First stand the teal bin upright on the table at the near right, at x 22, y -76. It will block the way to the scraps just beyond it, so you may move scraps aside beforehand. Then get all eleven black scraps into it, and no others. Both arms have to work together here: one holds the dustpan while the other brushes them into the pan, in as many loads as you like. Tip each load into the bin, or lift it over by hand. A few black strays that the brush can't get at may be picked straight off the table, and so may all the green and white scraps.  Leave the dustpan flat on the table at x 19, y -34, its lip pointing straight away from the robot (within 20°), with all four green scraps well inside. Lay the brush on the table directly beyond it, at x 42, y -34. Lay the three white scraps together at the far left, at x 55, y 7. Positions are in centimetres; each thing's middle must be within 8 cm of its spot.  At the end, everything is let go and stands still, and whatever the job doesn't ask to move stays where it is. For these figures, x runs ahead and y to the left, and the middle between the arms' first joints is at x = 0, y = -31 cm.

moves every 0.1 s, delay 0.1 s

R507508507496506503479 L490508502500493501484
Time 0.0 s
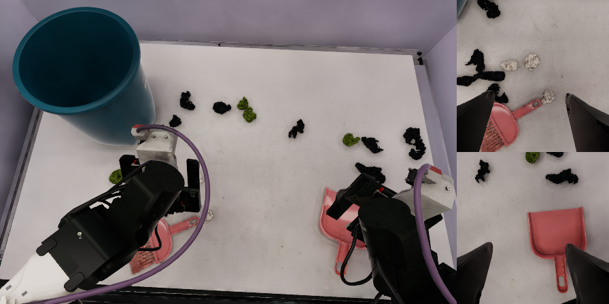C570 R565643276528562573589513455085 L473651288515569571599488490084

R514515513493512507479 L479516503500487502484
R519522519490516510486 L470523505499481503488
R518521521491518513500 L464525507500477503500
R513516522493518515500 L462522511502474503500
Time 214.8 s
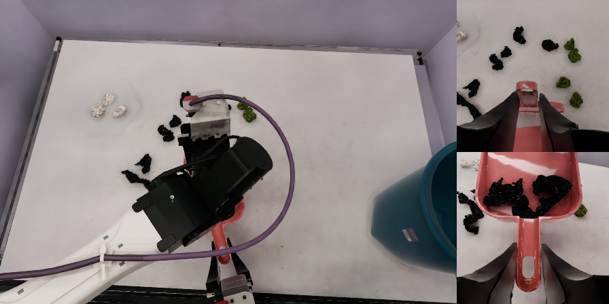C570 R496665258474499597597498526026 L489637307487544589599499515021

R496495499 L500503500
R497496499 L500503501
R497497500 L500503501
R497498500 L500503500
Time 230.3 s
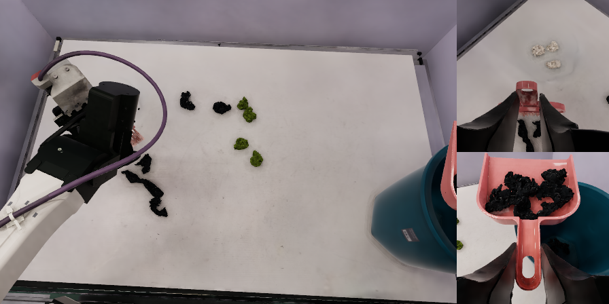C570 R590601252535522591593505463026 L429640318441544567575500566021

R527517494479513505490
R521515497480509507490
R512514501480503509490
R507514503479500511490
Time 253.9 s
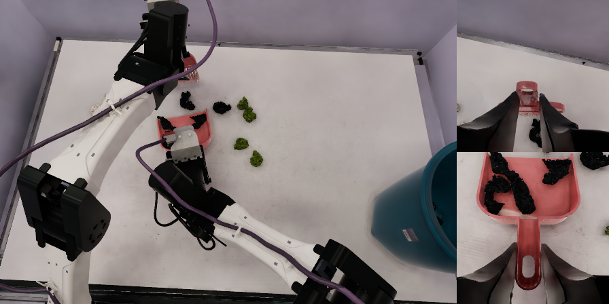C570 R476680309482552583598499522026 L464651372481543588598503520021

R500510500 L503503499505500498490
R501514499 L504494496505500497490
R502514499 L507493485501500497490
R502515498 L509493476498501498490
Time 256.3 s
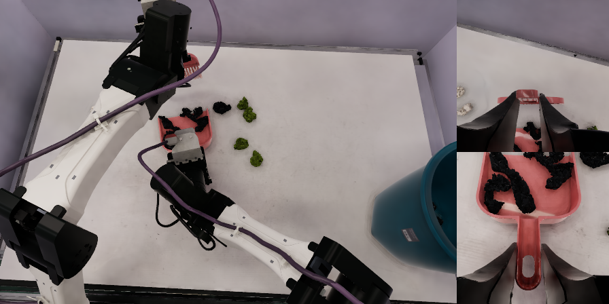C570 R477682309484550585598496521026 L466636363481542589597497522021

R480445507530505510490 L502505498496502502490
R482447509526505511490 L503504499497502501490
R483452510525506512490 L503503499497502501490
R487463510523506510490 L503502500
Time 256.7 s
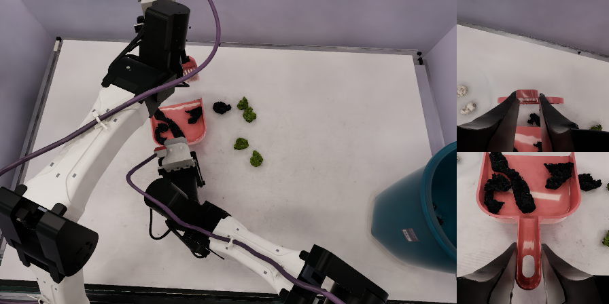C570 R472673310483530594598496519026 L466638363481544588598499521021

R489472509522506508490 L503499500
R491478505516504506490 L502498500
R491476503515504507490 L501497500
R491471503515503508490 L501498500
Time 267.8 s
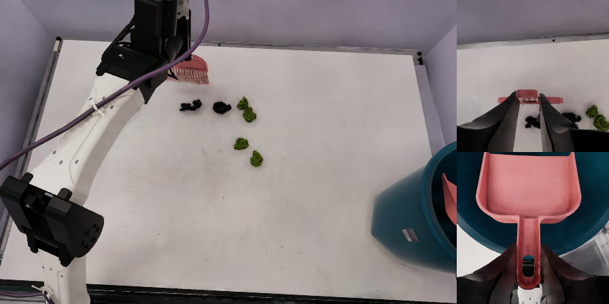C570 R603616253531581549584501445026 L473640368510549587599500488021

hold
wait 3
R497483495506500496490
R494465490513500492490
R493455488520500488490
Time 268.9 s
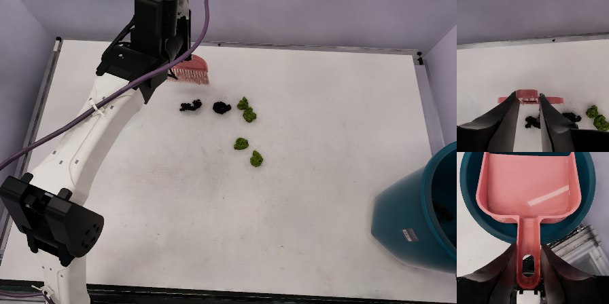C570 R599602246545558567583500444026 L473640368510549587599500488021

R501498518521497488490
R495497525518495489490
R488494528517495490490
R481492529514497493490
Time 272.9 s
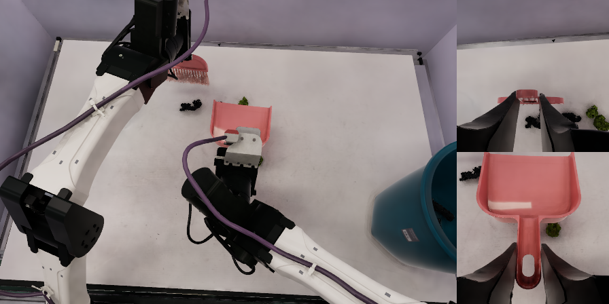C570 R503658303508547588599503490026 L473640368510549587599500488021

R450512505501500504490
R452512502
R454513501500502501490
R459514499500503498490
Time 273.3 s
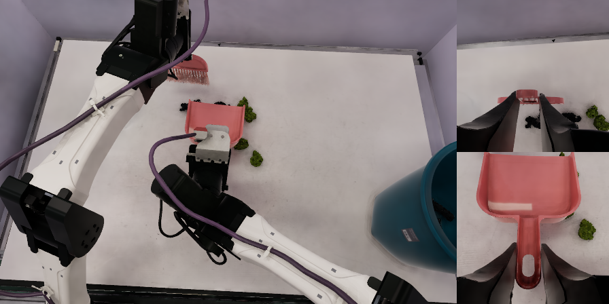C570 R487663306504547588599507492026 L473640368510549587599500488021

R463516499500504496490
R467518498500504494490
R471518497500505494490
R482512497501505494490
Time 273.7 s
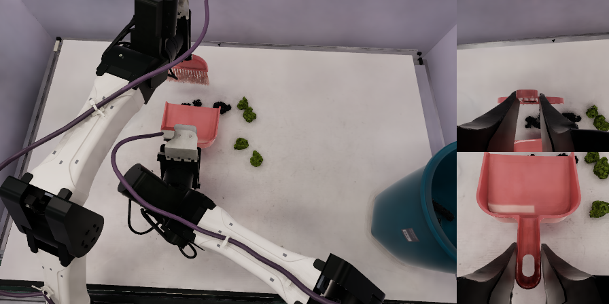C570 R472669307503549587600506493026 L473640368510549587599500488021

R489512497500505494490
R494511497500505494490
R493510499500505495490
R496510497500504495490
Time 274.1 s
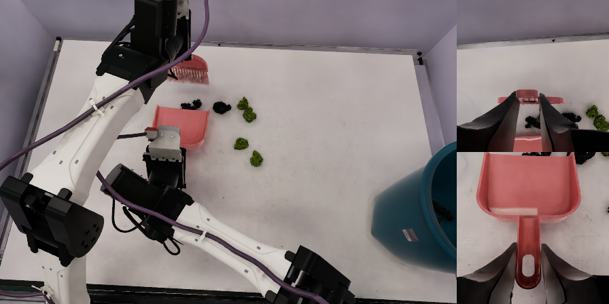C570 R467672308505550586600505492026 L473640368510549587599500488021

R500512495500503495490
R502511495499503495490
R501509496499503496490
R500510497499503497490
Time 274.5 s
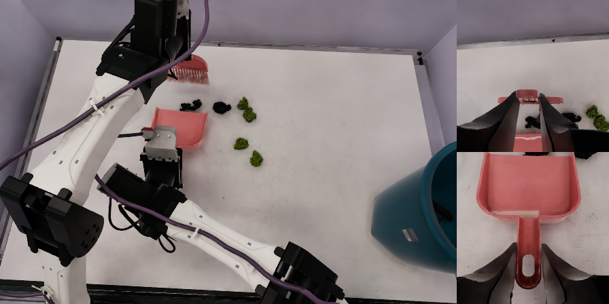C570 R466675309506552585600503491026 L473640368510549587599500488021

R501511496498503497490
R501512496498502497490
R500511496498502497490
R501509496498502498490
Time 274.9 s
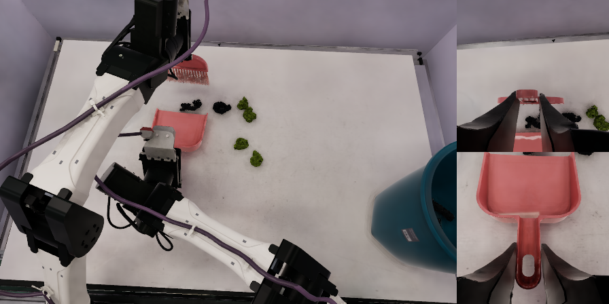C570 R465678309507553585600501490026 L473640368510549587599500488021

R501506496
R502504496
R502503496
R502503496
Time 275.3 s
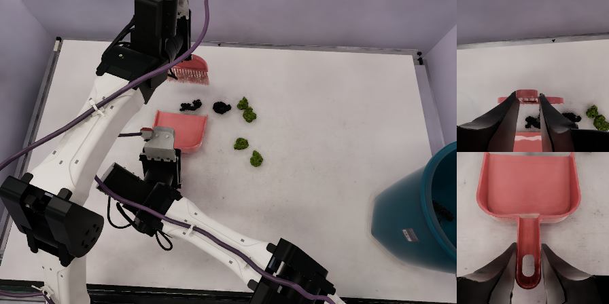C570 R465679309508554584599501490026 L473640368510549587599500488021

R502503497
R501503497
R501503497
R501502497
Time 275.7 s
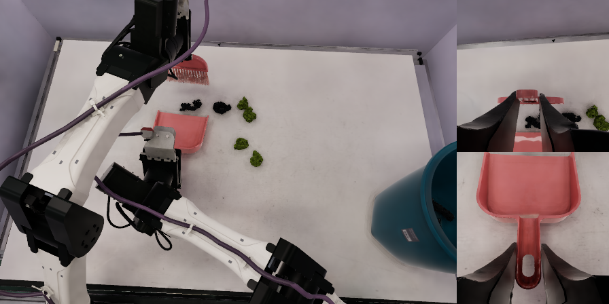C570 R465679308509555583599501489026 L473640368510549587599500488021

R501501498
R500499499
R499498500
R500498501
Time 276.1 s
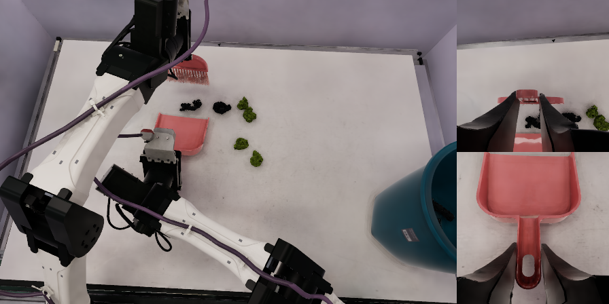C570 R465680307509555583599500489026 L473640368510549587599500488021

R501498501
R501498501
R501498501
R501498501
R501498501
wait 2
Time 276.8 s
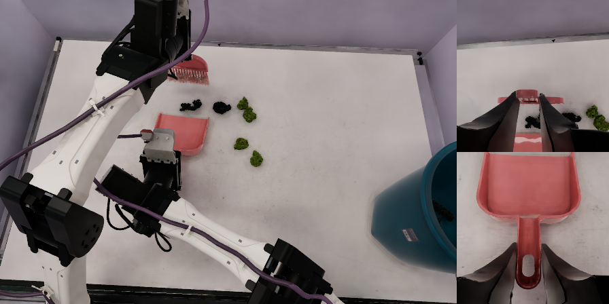C570 R465680308510554583599500489026 L473640368510549587599500488021

hold
hold
R500502500 L499513500
R499505500 L498526501
R499507500 L498533500
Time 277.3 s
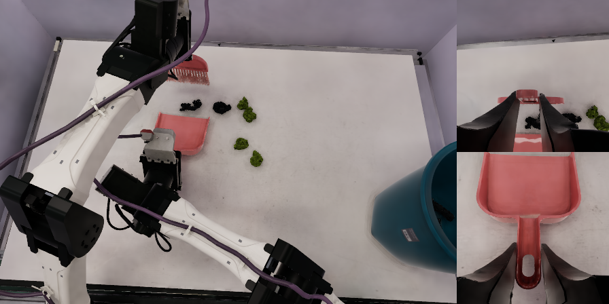C570 R465680308510554583599500488026 L473644368510550586599500488021

R500510500 L498526501
R501513500501500499490 L499509500505500498490
R502516499 L500498499506500497490
R502514499 L499495490504500498490
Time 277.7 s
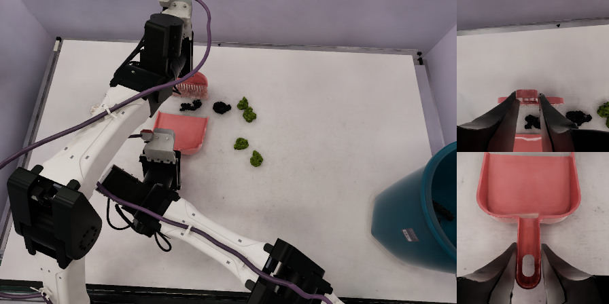C570 R465680308510553584599501488026 L472654367510551586599501488021

R501511499 L499496485
R501509500 L499497480500501499490
R501510499 L498497478
R502510499 L498497477498500500490
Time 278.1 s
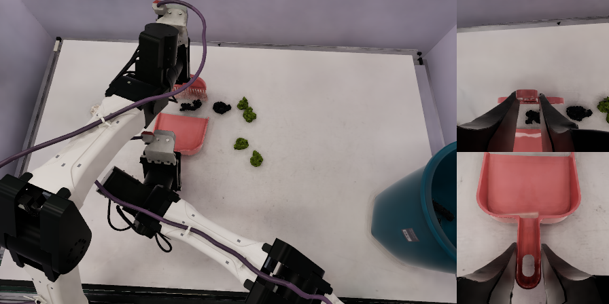C570 R465681308509553585599502488026 L471654362510550586599500489021

R502510499 L499498476498500500490
R502509499 L501498475497500500490
R501506499 L502498474496500500490
R501505498 L503497474496500500490
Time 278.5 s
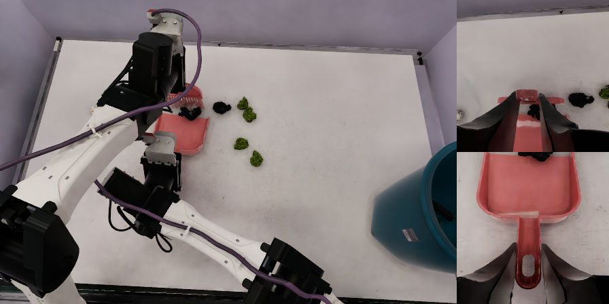C570 R465682308510552585599501488026 L469654356510552585599500489021

R501505499 L502497474496500500490
R501505499 L501498473495500500490
R501504499 L500499473495500500490
R501504498 L500500473494500501490
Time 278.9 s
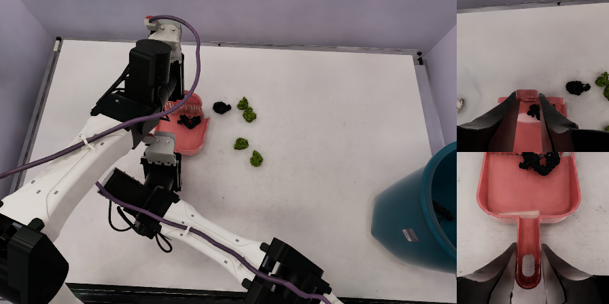C570 R465682308510552585599501488026 L469652350511553584599499488021

R501504498 L501501472494500501490
R501504498 L502502479495499501490
R501503499 L502504484496499501490
R500503499 L502496501498499501490
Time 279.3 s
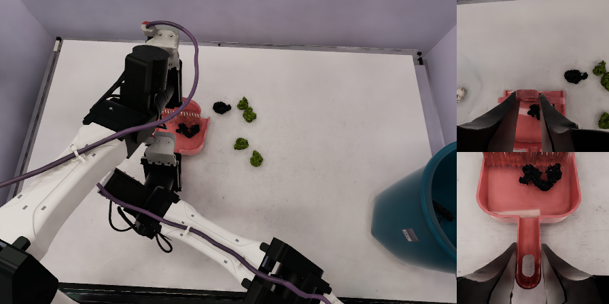C570 R465682308510552585599500488026 L469650345511555583599499488021

R500503499 L501489514499499501490
R502493498500500500490 L502479525502499500490
R505484497 L503477535503499500490
R513480497502501500490 L507491533501500501490
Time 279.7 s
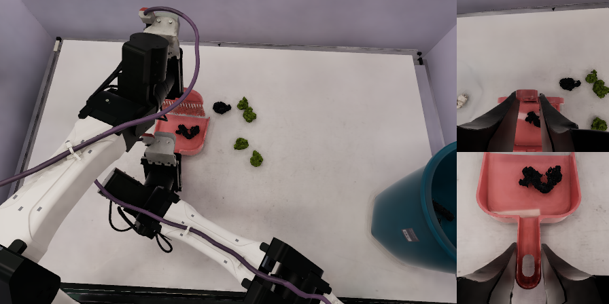C570 R465683308510552585599500488026 L471640351512548587599497488021

R521476497502503500490 L508503531498501503490
R530474499502505501490 L514511526497502504490
R533468504503507503490 L520513523498503504490
R531470507503507504490 L527514517498504504490
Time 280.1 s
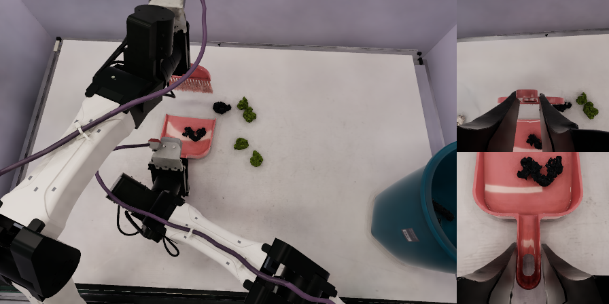C570 R472686304514554583599495487026 L475636360513545588599496487021

R526474513503507505490 L529515513498505504490
R520476516503507506490 L532516509498505504490
R513476515503505506490 L524517505497504503490
R507475511503504506490 L519517504497503503490
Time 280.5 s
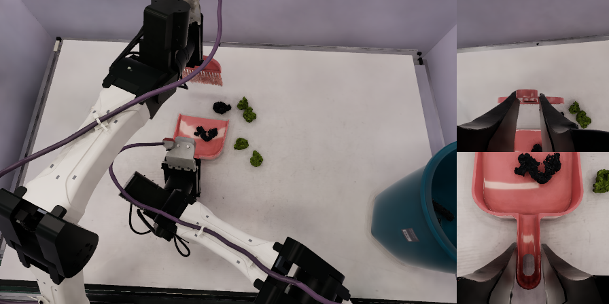C570 R478686306517555582598494483026 L483635363517543589599496483021

R504474508503503506490 L514517505497502504490
R503474507503502505490 L514516506498502503490
R503474507503502505490 L516517505498502503490
R503474507503502505490 L516518504498502504490
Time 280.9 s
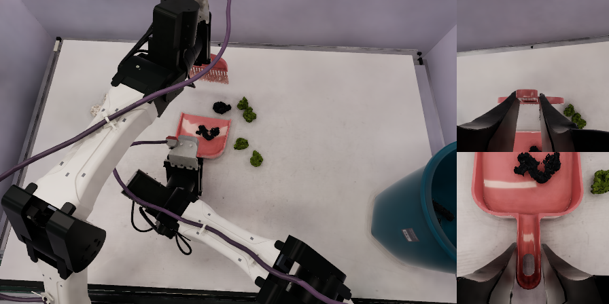C570 R479686306518555582598495482026 L486635364518542589598496482021

R502475507503502505490 L516516505498502503490
R500476506504502505490 L515515506498502503490
R497480504504501504490 L513515505498502503490
R496488501503500503490 L510516503497502504490
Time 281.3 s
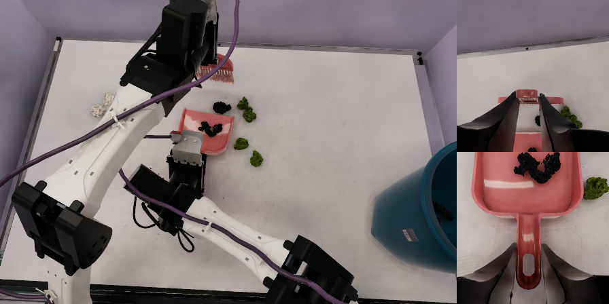C570 R480681308517554582598498481026 L489635365519541589598496481021

R497497501 L508518502497501504490
R498501500 L507518501497501504490
R498502500 L506518501497501504490
R498502500 L506518501497501504490
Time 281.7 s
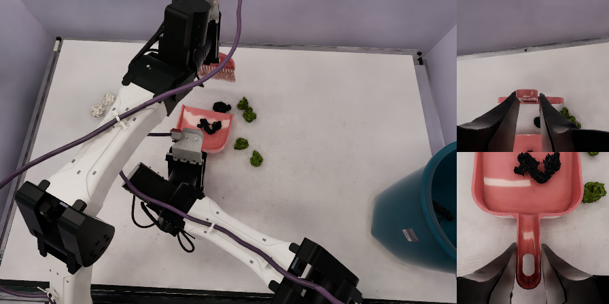C570 R480679308516554583598500481026 L490635365519541589598497480021

R499502501 L506518501497501504490
L505517501497501503490
R501502501 L503512500497501502490
R501502501 L500504500
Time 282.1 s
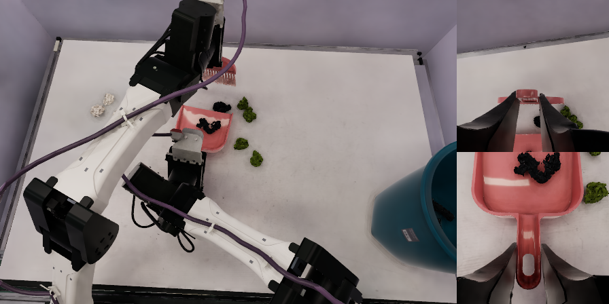C570 R479679308516554583598501481026 L491640365519544588598499479021

L499496500
L499494501
L499497501
hold
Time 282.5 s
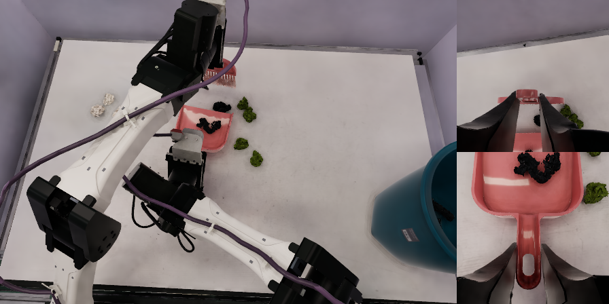C570 R480679308516553583598501481026 L492639365519544588598499479021

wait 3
R501501499496500499490 L499504500
R502500499494500500490 L500508500
R502498498491500500490 L500512500
R500498497489500502490 L500516500
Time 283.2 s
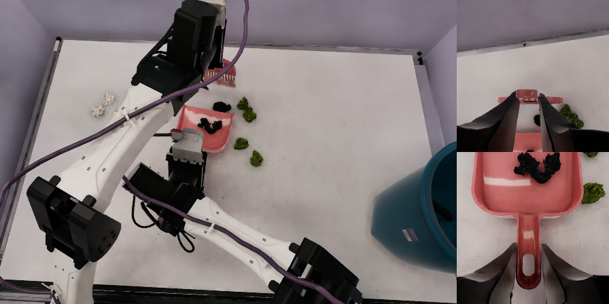C570 R480679308517554582598499480026 L491641365519545587598500479021

R500500497487500503490 L500515501
R502505496486499503490 L501510501
R503510495486499502490 L501506502504500498490
R502513494487499501490 L502505502504500498490
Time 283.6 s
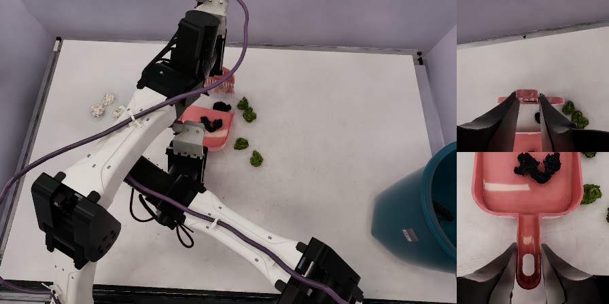C570 R481676308516560579598500480026 L491648365518547586598501479021

R499513494490499502490 L501504502504500498490
R497515495492499502490 L501500502504500498490
R497520495492499501490 L502500502504500498490
R498522496493499501490 L501502501504500498490
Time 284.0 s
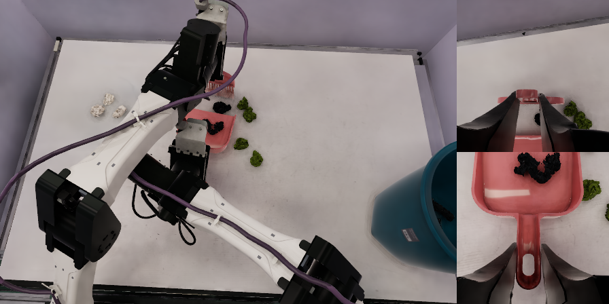C570 R481676308516562577598500480026 L491652365518547586598500479021

R498525496493499501490 L500502494501500498490
R498526497494500501490 L499502487498500499490
R499524497494500501490 L498496482497500499490
R499523497494500501490 L497497475494500500490
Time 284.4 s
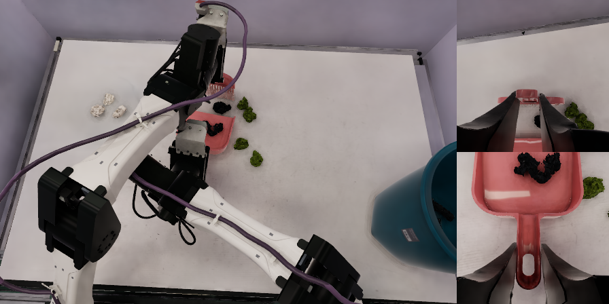C570 R481678308516563576598500480026 L491654365518547587598500480021

R499520497494500501490 L497497470493500500490
R499519497495500501490 L497498468492500501490
R499518497495500501490 L498498466491500501490
R499518497495499501490 L500498466491500501490
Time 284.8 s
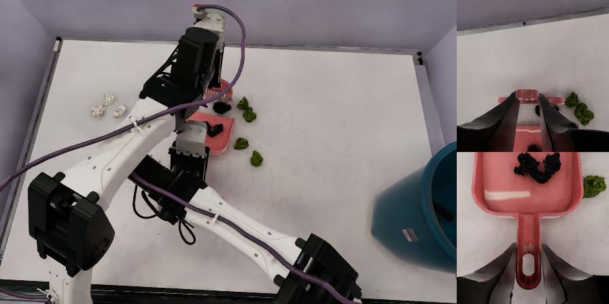C570 R481679308516564576598500480026 L490654360517551584598500480021

R500517497495499501490 L499497466491500501490
R500512498496500501490 L498497466491500500490
R499505499 L497496466491500500490
R499503499 L497495467491500500490
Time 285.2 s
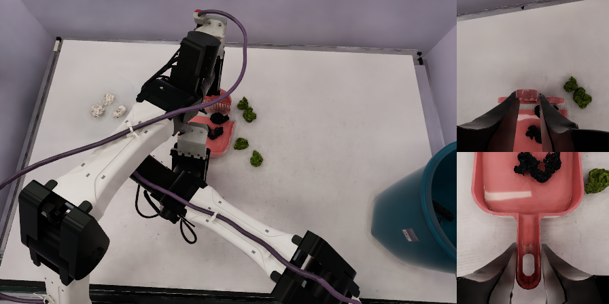C570 R481683307515566574598500480026 L489654354516557581598501479021

R499503498 L499494473493500500490
R499502499 L500494478495500499490
L501483490499500498490
L502473500502500498490
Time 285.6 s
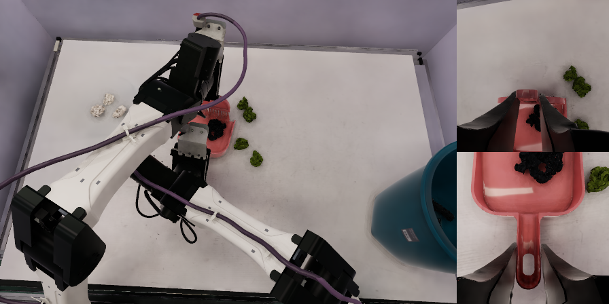C570 R481683307515567573598500480026 L489654351516560579598501480021

R500491499500500499490 L503464509505500498490
R500480499502500499490 L504457518508500497490
R500476499503500499490 L503468519507500498490
R501475499505500499490 L500487515503500500490
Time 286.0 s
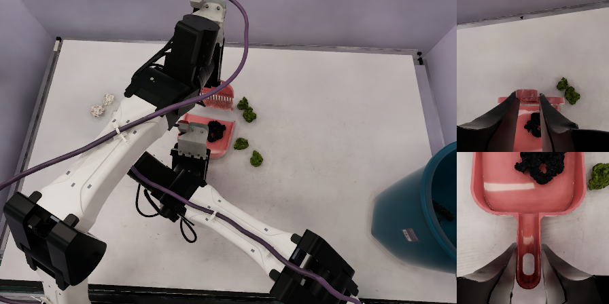C570 R481683306515568572598500480026 L491638355519551584598498479021

R500474500507500499490 L499501510500500502490
R500473500508500499490 L497503508
R500472501508500499490 L496500507500500502490
R502471502508500499490 L496498506
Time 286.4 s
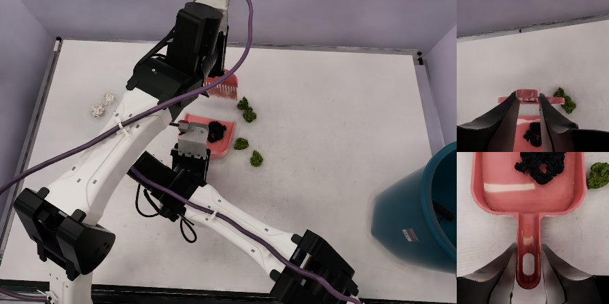C570 R481683306515568572598499480026 L493637358519550584598499479021

R502468501512500498490 L495499503
R501465500516500498490 L494501503
R502465500516500498490 L494503503
R500463498521500498490 L494504503
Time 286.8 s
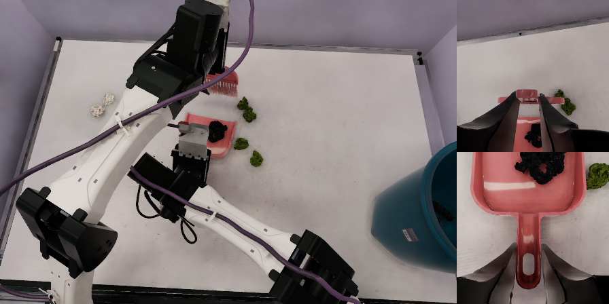C570 R482684306517566574598498479026 L493636358519549585598499478021

R498461498526500498490 L495504503
R498459500524500498490 L496504502
R496456503520500500490 L498503501
R495453506516501502490
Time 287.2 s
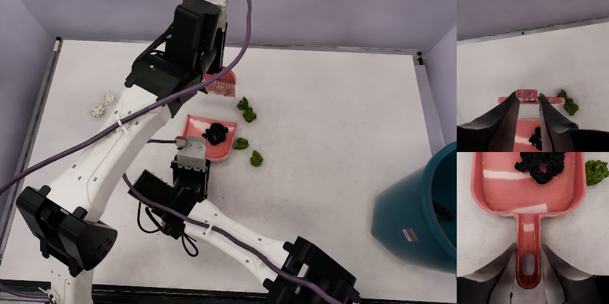C570 R481686304517557580598497481026 L491637359518550585598500479021

R499455507514502502490
R501457505513501501490
R501458504512501501490
R501461503511501501490
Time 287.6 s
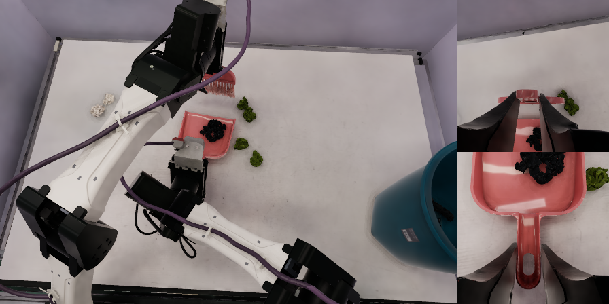C570 R481683305517554583598498481026 L491637359518550585598500479021

R500469502509501501490
R502483502506501499490
R503497501502501498490
R504507500499501497490
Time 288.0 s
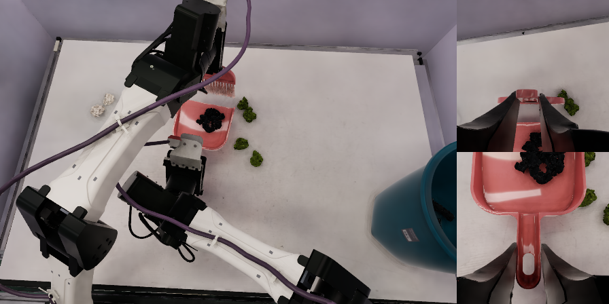C570 R480672306517546587598502480026 L491637359518550585598500479021

R503510499498501498490
R503510499498500498490
R503510499498500498490
R502509499498500498490
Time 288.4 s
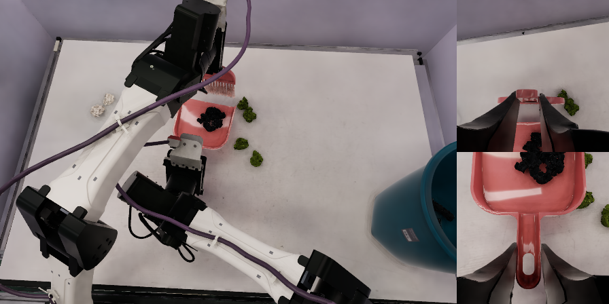C570 R481673306517546587598502480026 L491637359518550585598500479021

R501508499
R501507500
R500506500
R500506500
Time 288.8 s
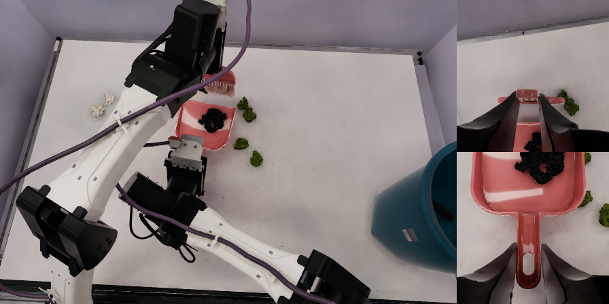C570 R481673305518546587598501480026 L491637359518550585598500479021

R500506500
R499505500
R499503500
hold
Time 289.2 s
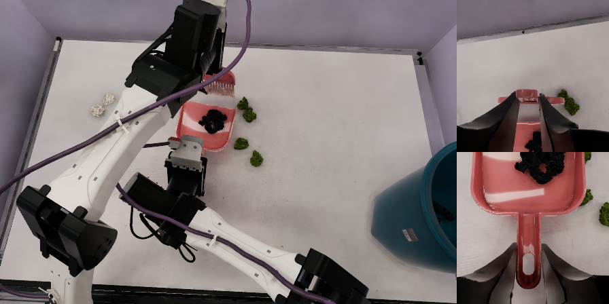C570 R481675305518547587598499480026 L491638359518550584598500479021

R499499501
R499498501
R499498501
R506486496
R515474493
R519469491499499501490
R527460489
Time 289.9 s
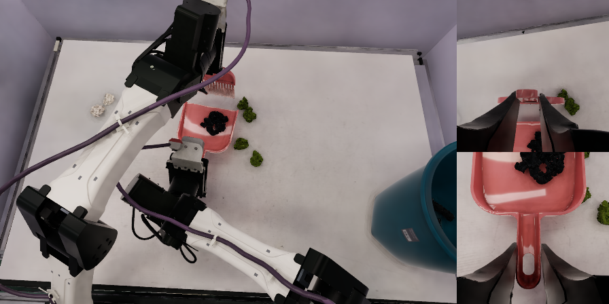C570 R484675303520548586598496480026 L491638359518550584598500479021

R528453488500498505490
R534454487500498505490
R536458488499498504490
R536462488499498503490
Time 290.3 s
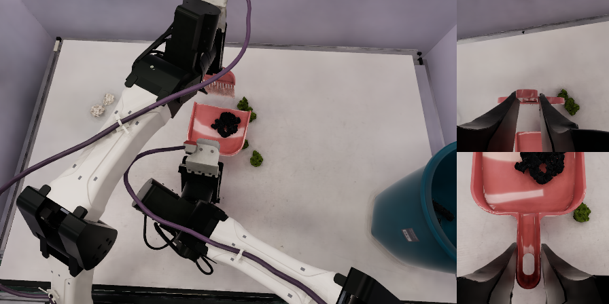C570 R492664299517548586598499481026 L491638359518550584598500479021

R537466487498497502490
R537468486498497501490
R537468486498497501490
R537467486498497501490
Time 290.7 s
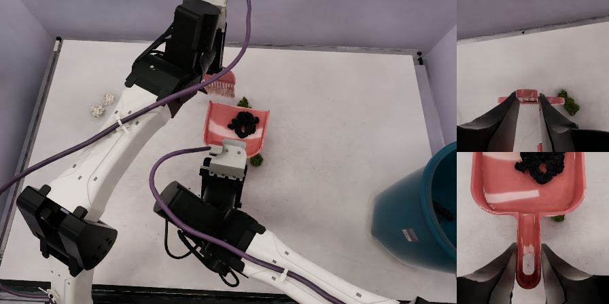C570 R503656295516549586598501481026 L491637359518550584598500479021

R538469485498497500490
R539471484498497500490
R539472484497497499490
R539473484497497499490
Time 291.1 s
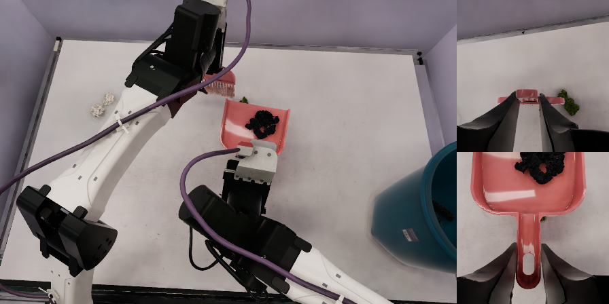C570 R513647291514550586598502482026 L491637359518550584598500479021

R539474484497496499490
R539476483497496499490 L511500500504497499490
R539477483497496499490 L523502500509493499490
R538476484497497498490 L531502500513490498490
